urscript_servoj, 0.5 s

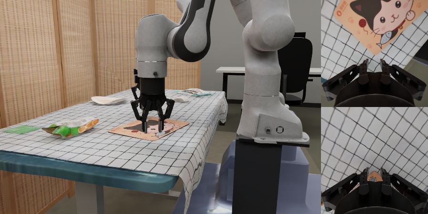R joints 21 28 17 -120 -14 145 63, 455 109 48, -1 -1 -100, -87 -50 2, 38. L joints 15 1 15 -162 -1 163 45, 318 431 51, 0 0 -100, -86 -50 0, 38. Camera 43 1215 286, 30 -93 -20, -95 -30 0
servoj([0.3701, 0.4883, 0.3027, -2.0859, -0.2516, 2.5287, 1.1059]) # right
rq_move(141) # right
servoj([0.2639, 0.0170, 0.2546, -2.8343, -0.0191, 2.8530, 0.7911]) # left
rq_move(141) # left

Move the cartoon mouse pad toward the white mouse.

servoj([0.3874, 0.5433, 0.2835, -2.0791, -0.2740, 2.5829, 1.1284]) # right
rq_move(140) # right
servoj([0.2624, 0.1218, 0.2268, -2.8176, -0.1189, 2.9325, 0.8680]) # left
rq_move(140) # left
